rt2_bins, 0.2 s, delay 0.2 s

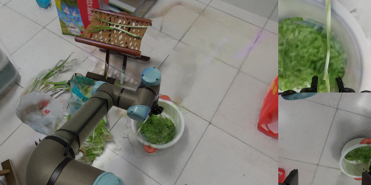R 260 -152 428, 49 -1 -87, -3 100 -2, 88. L 578 111 122, 0 0 -100, 11 99 0, 26. Camera 131 -14 1139, 45 18 -87, 36 -93 0

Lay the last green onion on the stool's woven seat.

0 128 128 128 128 128 128 0 129 128 115 128 128 128 182
